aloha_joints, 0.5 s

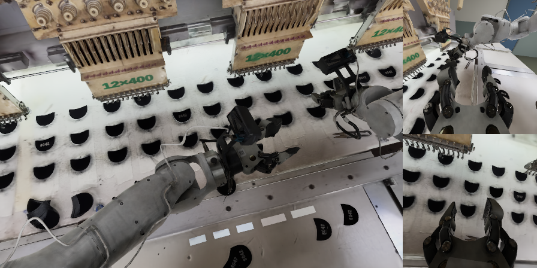R joints -43 -35 36 -103 -38 31 47, 546 -274 79, 74 2 -68, 15 -98 14, 63. L joints 26 -53 1 -90 35 -24 30, 392 -65 186, 14 -98 11, -99 -13 7, 54. Camera 184 171 697, 45 -11 -89, -24 -97 0
[0.456, -0.920, 0.021, -1.570, 0.615, -0.414, 0.529, 0.45, -0.747, -0.614, 0.631, -1.800, -0.659, 0.547, 0.813, 0.53]

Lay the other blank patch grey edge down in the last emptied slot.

[0.456, -0.920, 0.021, -1.570, 0.615, -0.414, 0.529, 0.46, -0.755, -0.538, 0.655, -1.926, -0.643, 0.589, 0.857, 0.52]
